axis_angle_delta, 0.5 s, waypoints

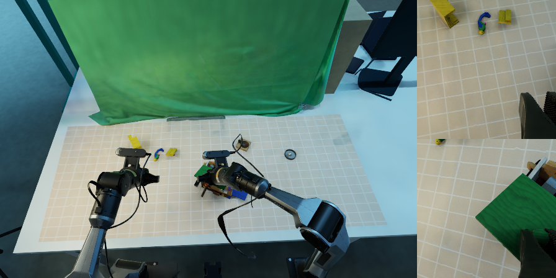R 307 32 156, 40 33 -85, 22 -94 -26, 14. L 277 258 252, 54 -8 -84, -14 -99 0, 16. Camera -112 33 1027, 56 0 -83, -2 -100 -2

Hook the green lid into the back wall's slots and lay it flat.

right position: -0.7 -0.1 -1.4; rotation: 0.25 0.19 0.95 3.1; gripper: 0.0
left position: 0.0 0.0 0.0; rotation: 0.05 0.87 -0.48 0.1; gripper: 1.6
